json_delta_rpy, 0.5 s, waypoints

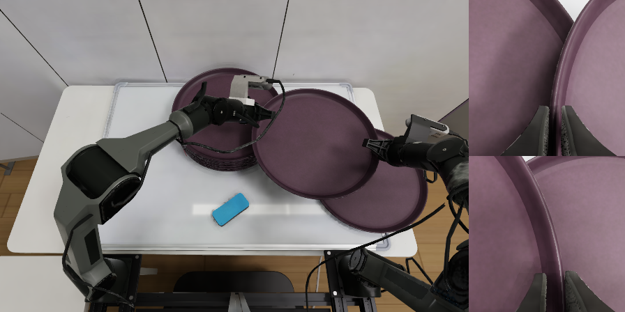R 291 -396 155, 51 2 -86, -27 -95 -18, 11. L 419 -78 151, 43 -55 -71, -41 -82 39, 6. Camera -1 -2 761, 42 -1 -91, -2 -100 0

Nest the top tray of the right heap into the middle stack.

{"right": {"position": {"x": 81.8, "y": 183.3, "z": 8.7}, "rotation": {"roll": 0.2, "pitch": -1.2, "yaw": -5.9}, "grip": 0.00}, "left": {"position": {"x": 107.1, "y": 170.4, "z": 9.0}, "rotation": {"roll": 0.2, "pitch": -1.3, "yaw": -6.2}, "grip": 0.00}}
